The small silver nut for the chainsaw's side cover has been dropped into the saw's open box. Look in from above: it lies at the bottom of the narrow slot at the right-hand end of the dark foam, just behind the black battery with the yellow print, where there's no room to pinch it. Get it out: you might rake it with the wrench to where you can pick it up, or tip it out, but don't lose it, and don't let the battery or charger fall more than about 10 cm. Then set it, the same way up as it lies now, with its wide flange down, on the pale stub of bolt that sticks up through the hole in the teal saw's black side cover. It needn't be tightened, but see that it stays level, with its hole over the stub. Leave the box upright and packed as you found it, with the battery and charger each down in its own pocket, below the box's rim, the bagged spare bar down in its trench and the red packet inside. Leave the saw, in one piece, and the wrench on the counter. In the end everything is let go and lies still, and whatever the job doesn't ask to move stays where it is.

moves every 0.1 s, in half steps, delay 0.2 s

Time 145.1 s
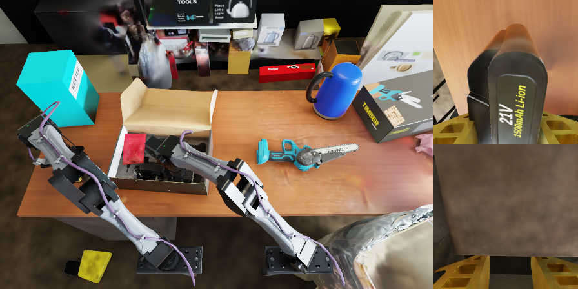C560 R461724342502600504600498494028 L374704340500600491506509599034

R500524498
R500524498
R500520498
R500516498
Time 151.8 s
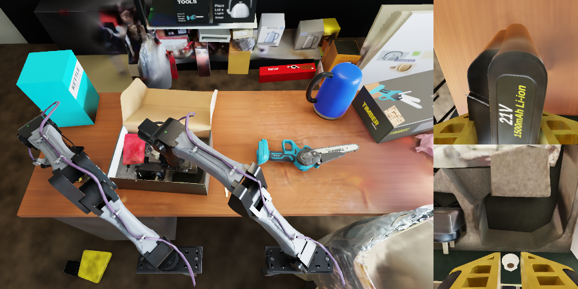C560 R463699341499600509600501492011 L374704340500600491506509599034

R657400549516572519500 L512338499542502527500
R664418543513588515500 L520338498544502524500
R663450535511598511500 L571380506533502513500
R661472533507604507500 L619422512522502502500
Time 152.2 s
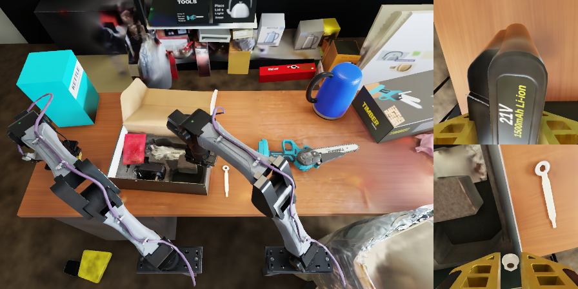C560 R487694345504600506594499466011 L375689340490599503507497600034

R665480531504606506500 L660458519513502493500
R667474530506608505500 L681472531511502489500
R669470526508608503500 L679476531511498489500
R668470522508608503500 L673476524511492489500
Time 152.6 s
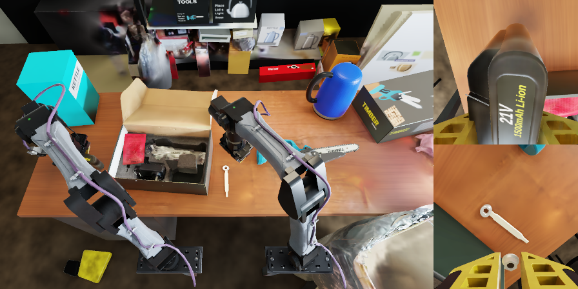C560 R514692351507600502563497422011 L392678340488599511511491599034

R668480516506604502500 L670478514511488489500
R667492510502600500500 L671480508509488487500
R661514505500592500500 L672486496509486487500
R655532505500582500500 L673490486507484487500
